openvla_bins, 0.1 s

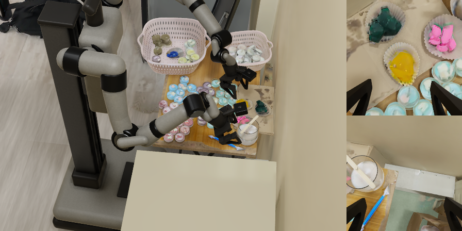R 222 57 1999, 67 42 61, 8 78 -63, 89. L 265 -94 2260, 36 80 47, -68 57 -45, 68. Base. Camera 1782, 0 -62 -78

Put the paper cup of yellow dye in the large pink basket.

128 128 128 128 128 128 255 132 132 128 128 129 127 190 128 128 128
